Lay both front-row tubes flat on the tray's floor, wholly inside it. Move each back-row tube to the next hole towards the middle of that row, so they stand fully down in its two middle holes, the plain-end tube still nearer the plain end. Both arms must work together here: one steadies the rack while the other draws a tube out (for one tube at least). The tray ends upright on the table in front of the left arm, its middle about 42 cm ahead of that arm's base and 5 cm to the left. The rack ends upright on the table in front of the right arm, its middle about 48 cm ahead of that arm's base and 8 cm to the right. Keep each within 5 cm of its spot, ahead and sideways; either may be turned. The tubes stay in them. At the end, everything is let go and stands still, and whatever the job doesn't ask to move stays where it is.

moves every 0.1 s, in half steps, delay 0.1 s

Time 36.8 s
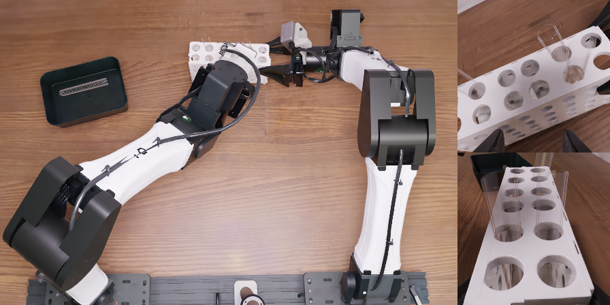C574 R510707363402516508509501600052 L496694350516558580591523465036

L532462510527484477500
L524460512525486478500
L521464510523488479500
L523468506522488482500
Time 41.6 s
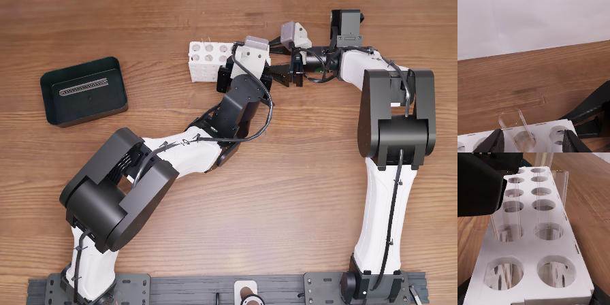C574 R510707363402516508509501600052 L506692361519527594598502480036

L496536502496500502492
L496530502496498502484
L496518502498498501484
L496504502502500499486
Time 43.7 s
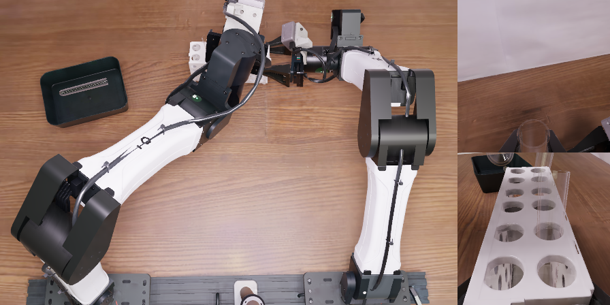C574 R510707363402516508508501600052 L499668363521539590597505475014

L425524464459530539490
L428520461458534537490
L430510460462536535490
L429502458464536534490
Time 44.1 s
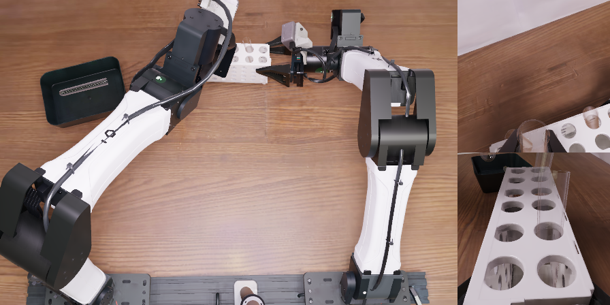C574 R510707363402516508508501600052 L486675362521561576592515463014

L428502456464536534490
L429506454462536535490
L429510454461536534490
L428524452459536535490
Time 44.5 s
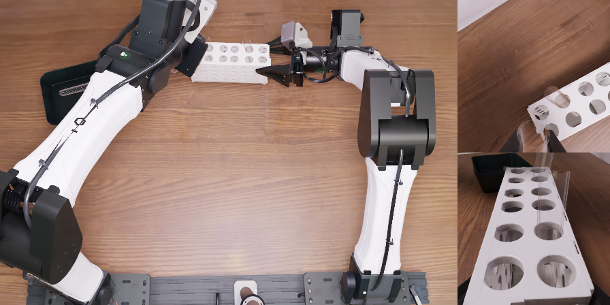C574 R510707363402516508508501600052 L473676360520575563583521448014

L425538451456536536490
L424552449452536538490
L423554447451536536490
L423548447451536536490
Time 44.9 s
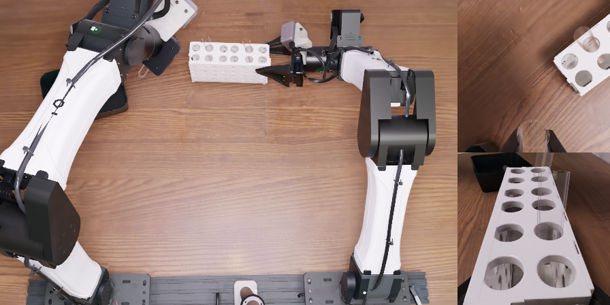C574 R510707363402516508508501600052 L461681358514587547571524434014

L422544446453536536490
L422542446453536536490
L420544445453536536490
L416544447451534536490
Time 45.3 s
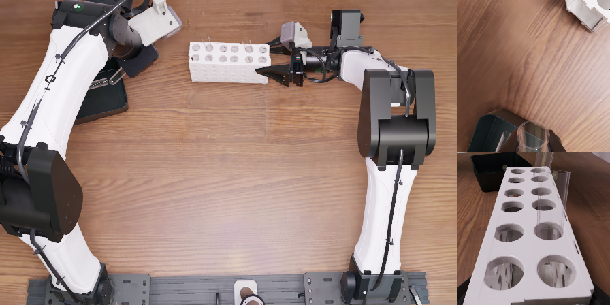C574 R510707363402516508509501600052 L449688355505596529557521421014

L413542446452534538490
L411540445452532538490
L411538445452532538490
L412536447451532536490
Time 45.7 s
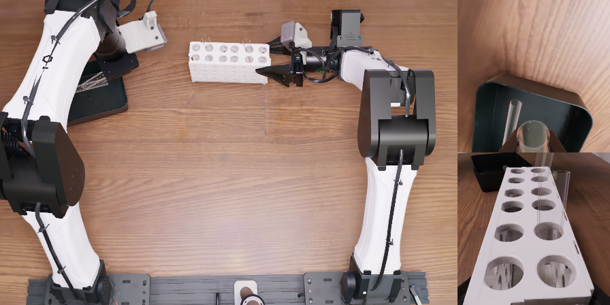C574 R510707363402516508509501600052 L437696353491599512543515411014

L417534448455530535490
L436522450460524527490
L456522455468520521490
L474520462476514515490
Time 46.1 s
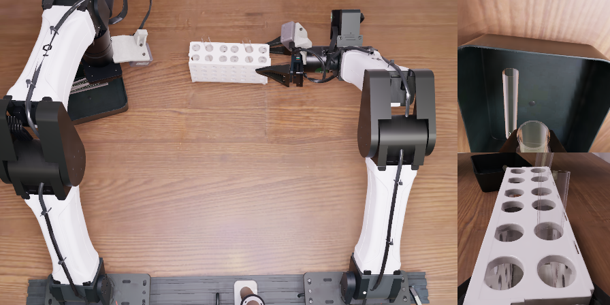C574 R510707363402516508509501600052 L427703351479598500532507406014

L480522465479510511490
L483528464480508508490
L483530464480506506490
L486522464480504506490
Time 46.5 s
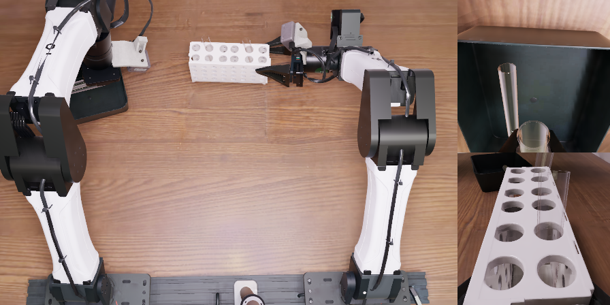C574 R510707363402516508509501600052 L426707350476597498528505404014

L488518468484504504490
L491516469484504504490
L492518468484502504490
L492520468484502504490
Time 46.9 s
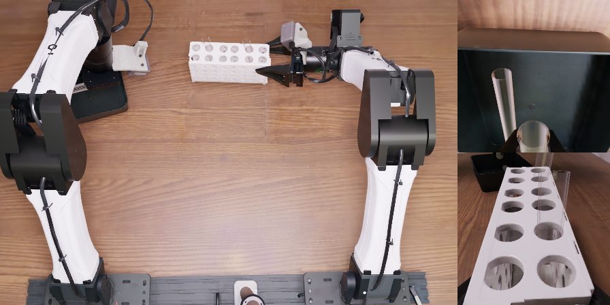C574 R510707363402516508509501600052 L425709350476597498528505404014

L493518465484502504490
L493514465484502504490
L493508465484502504490
L494504467484502504490
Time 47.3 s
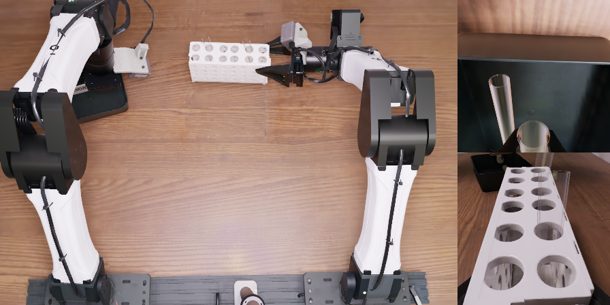C574 R510707363402516508509501600052 L425711351475597498528505404014

L493504465484502504490
L495504464483502502490
L495504464483502502490
L496502471486502503490
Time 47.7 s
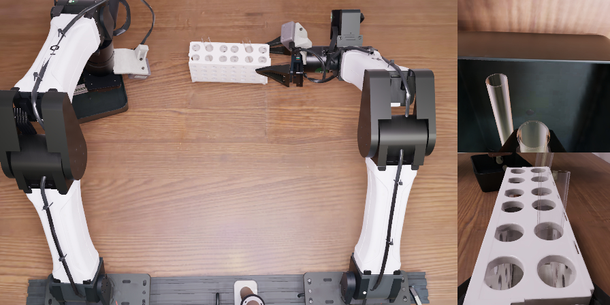C574 R510707363402516508509501600052 L424711349475597496527503404014

L497500477489500501490
L497500486494500501490
L499500494
hold
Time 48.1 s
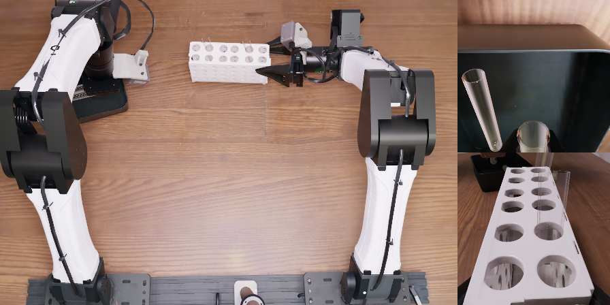C574 R510707363402516508509501600052 L424711346474596491527499404014

hold
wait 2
L501514502
L500528500502502499490
L502546499502504499490
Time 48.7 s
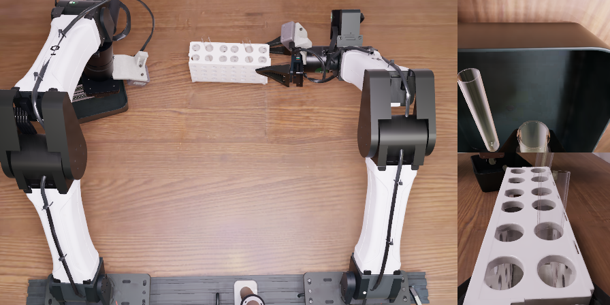C574 R510707363402516508509501600052 L424713345474596490527497404014

L503556505504506500490
L503552514506506499490
L503542519509504500490
L503524523509502500490
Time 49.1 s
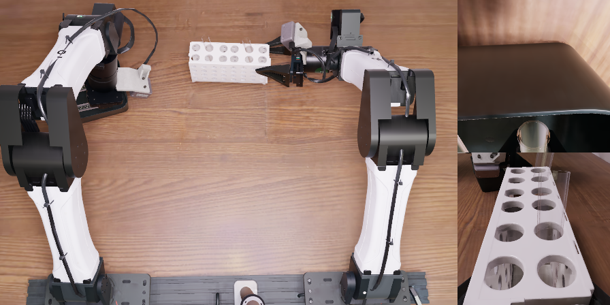C574 R510707363402516508509501600052 L424721343474596488524495403014

L504510521509502500490
L503502519509502500518
L504498516509502500518
L503498514506500499514
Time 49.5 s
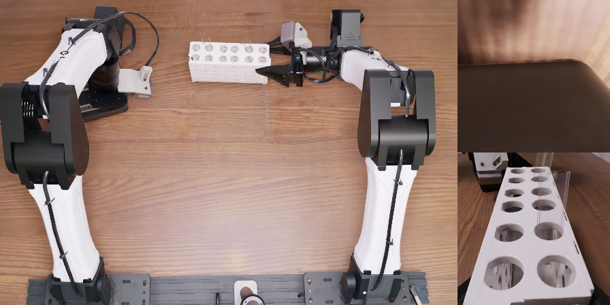C574 R510707363402516508509501600052 L424723344474596490524496403031

L502496512506500499500
L504498512
L504496512
L504480512
L503466510
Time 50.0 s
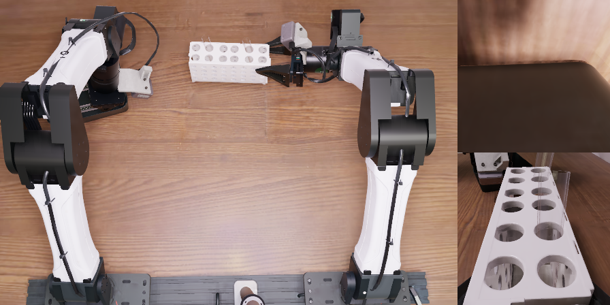C574 R510707363402516508509501600052 L424723344473596490524497403031

L505430509
L506394508
L529372508507496487500
L551360503510490479500
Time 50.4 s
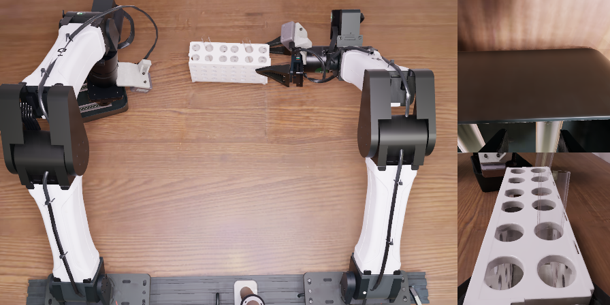C574 R510707363402516508509501600052 L424715347474596493524499403031

L572380501510486468500
L591408498509482461500
L582440489505484466500
L585448490506482463500
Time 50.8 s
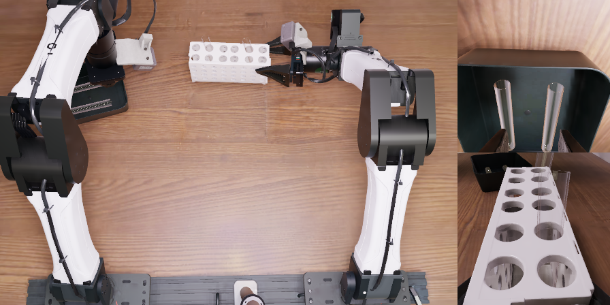C574 R510707363402516508509501600052 L433703350487599498529502404031

L589442499509480461500
L579438504511482465500
L586430510516482462500
L591428511517480460500
